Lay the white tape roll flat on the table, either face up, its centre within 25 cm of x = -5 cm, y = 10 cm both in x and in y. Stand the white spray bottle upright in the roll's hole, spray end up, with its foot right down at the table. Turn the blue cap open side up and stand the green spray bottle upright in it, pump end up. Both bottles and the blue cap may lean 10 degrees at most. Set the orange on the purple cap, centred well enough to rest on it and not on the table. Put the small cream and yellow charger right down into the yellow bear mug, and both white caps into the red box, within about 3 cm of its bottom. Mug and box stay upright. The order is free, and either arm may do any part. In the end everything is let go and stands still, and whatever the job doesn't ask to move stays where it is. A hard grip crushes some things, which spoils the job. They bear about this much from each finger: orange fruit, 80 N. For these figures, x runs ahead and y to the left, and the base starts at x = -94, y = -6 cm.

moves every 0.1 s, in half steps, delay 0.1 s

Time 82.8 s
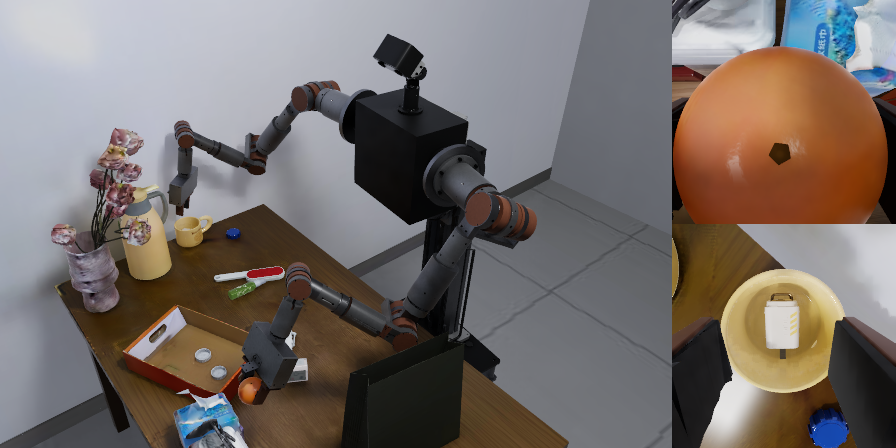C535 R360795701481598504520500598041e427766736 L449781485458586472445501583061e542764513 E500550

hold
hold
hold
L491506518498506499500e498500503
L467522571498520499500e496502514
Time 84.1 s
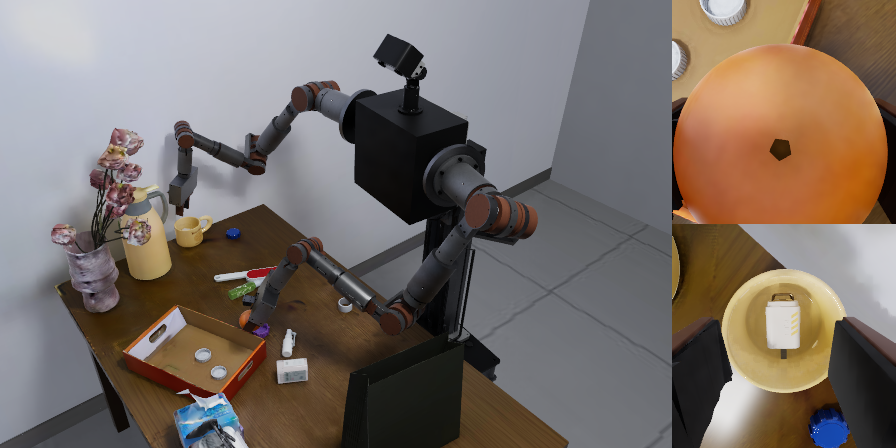C535 R360795701481598504520500598041e426766736 L438805571450587505513501599061e538766530 E500550

L512512538501508498500e499500509
L501500506
hold
hold
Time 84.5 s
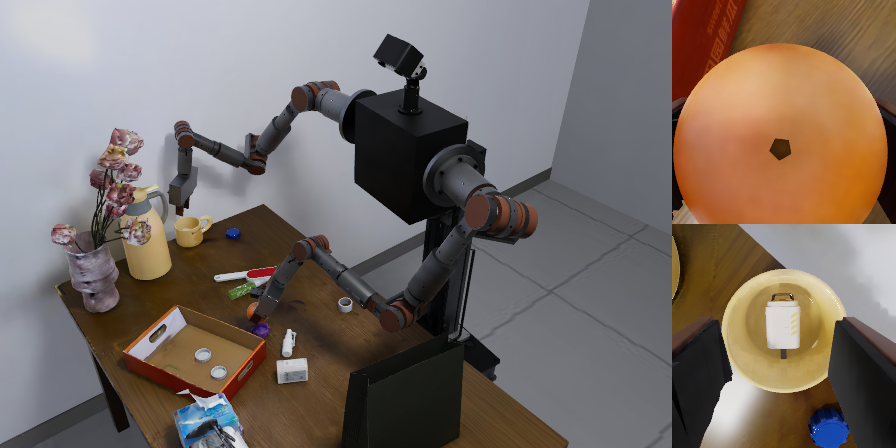C535 R360795701481598504520500598041e426766736 L441808581451587509520501598061e538767533 E500550

hold
L502504501
L503508499
L503516499
L501520498
L501520498
L500518500
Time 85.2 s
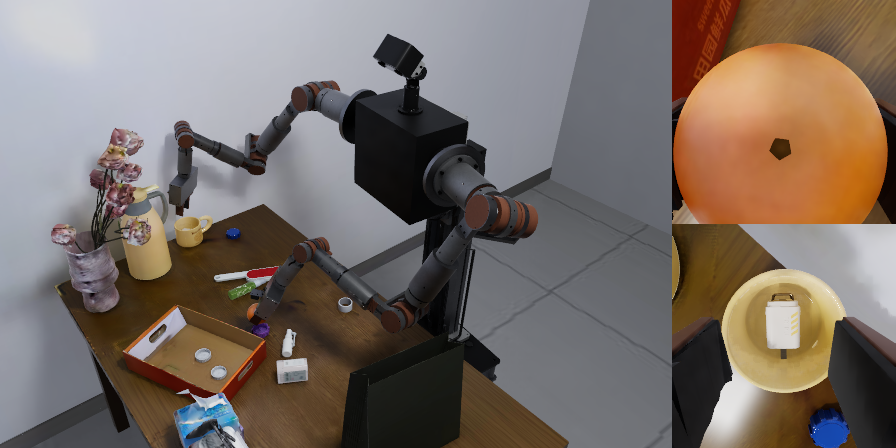C535 R360795701481598504520500598041e426766736 L440810581451587510520500598061e539767533 E500550

L500516500
L501514498
L501512498
L500510500
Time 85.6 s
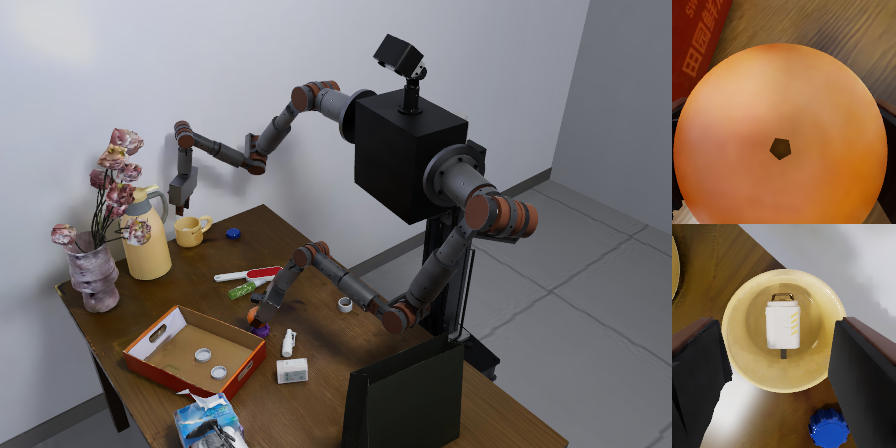C535 R360795701481598504520500598041e426766736 L440813581451587510520500598061e540768533 E500550

L500510500
L500510500
L500510500
L500508500
